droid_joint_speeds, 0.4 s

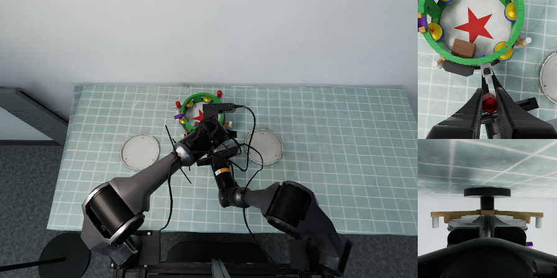R joints 61 128 -56 51 -61 -18, 358 50 61, 92 30 -27, -31 95 0, 8. L joints -46 103 -85 16 61 -54, 337 49 162, 37 2 -93, 5 -100 0, 15. Camera 36 50 851, 39 1 -92, 2 -100 0

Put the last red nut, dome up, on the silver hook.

[-0.01, -0.01, 0.00, -0.01, -0.01, 0.00, 1.00, 0.00, 0.00, 0.00, 0.00, 0.00, 0.00, 1.00]
